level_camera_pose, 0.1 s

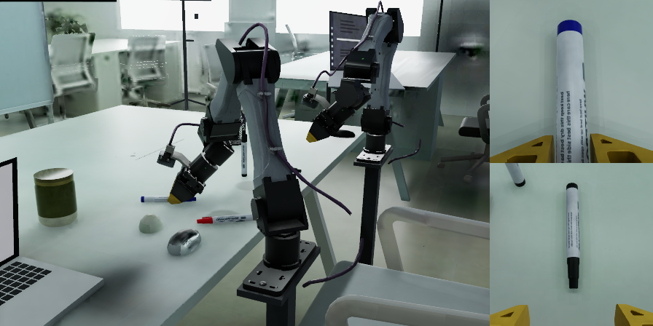R 187 352 1401, -67 71 23, 33 0 94, 41. L -177 455 1189, -71 71 -3, -3 1 100, 15. Camera 468, 0 29 96, 100 0 0
R547588600433571523533500594041 L456614547429571497497501600015

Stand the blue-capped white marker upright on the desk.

R547588600433571523533500594040 L455614547429571497497501600005
